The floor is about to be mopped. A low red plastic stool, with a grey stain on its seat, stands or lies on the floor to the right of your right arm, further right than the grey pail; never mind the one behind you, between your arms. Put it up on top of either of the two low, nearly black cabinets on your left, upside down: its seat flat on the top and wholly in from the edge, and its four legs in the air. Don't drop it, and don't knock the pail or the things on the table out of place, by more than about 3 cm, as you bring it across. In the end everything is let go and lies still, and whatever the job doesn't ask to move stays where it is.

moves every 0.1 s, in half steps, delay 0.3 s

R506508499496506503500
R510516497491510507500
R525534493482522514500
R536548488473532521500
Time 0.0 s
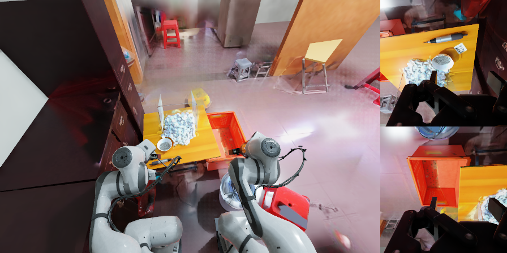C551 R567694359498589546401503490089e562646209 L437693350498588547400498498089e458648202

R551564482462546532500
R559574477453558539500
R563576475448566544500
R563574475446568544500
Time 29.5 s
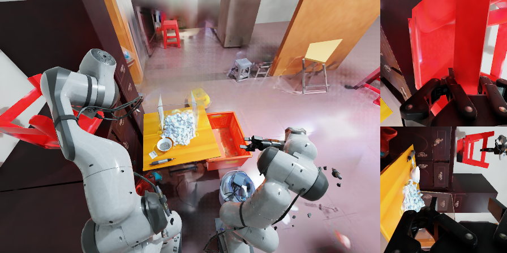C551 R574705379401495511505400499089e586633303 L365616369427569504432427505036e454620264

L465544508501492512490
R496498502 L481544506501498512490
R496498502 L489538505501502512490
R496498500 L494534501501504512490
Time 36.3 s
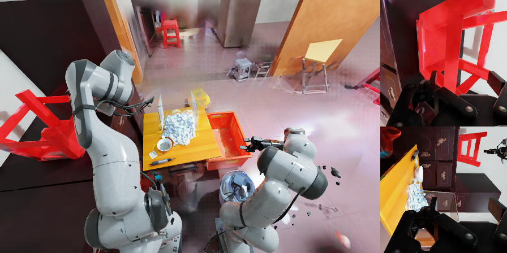C551 R575707380401497511503400499089e586633304 L376614370422562497438422494089e455620266

L511506507493502493500
L511506507493502493500
L509506507493502493500
L509508505493502493500
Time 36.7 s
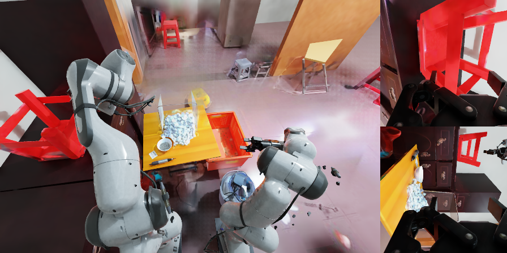C551 R575707380401497512503400499089e586633304 L376614371422562497438422494089e455620267

L509508505493502493500
L509508505493502493500
L509508505493502493500
L509508505493502493500
L509506507495502493500
L507506507497502494500
L505506507
L504506502
L504504502
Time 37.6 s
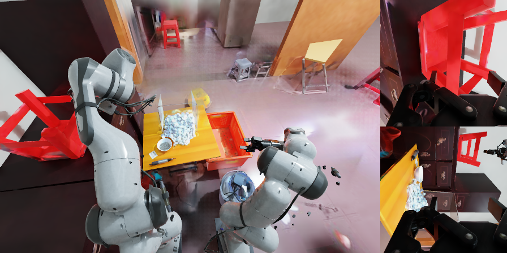C551 R575707380401497512503400499089e586633304 L377614371422563495437422497089e455620268

L504504500
L504504500
L506506501
L506506501
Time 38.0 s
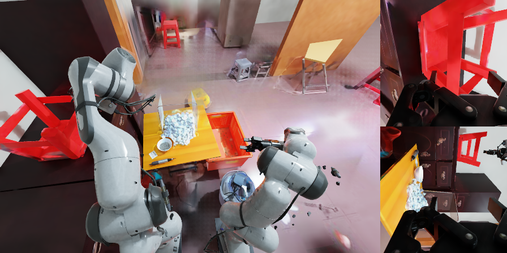C551 R575707380401497512503400499089e586633304 L377614371422563495437422497089e455620269

L504506500
L504506500
L504506500
L504506500
L504506500
L504504500
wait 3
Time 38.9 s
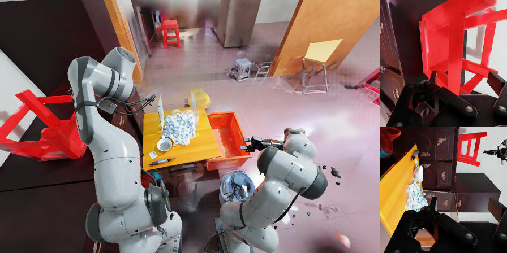C551 R575707380401497512503400499089e586633304 L378615371423564495436423497089e455620269

hold
hold
hold
hold
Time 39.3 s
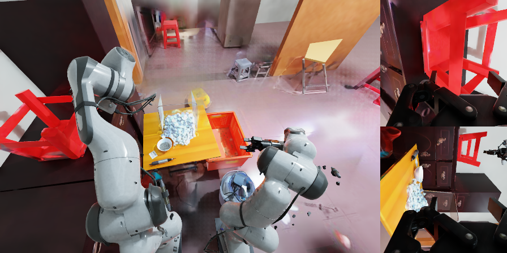C551 R575707380401497512503400499089e586633304 L378615371424565496436424497089e455620269

done
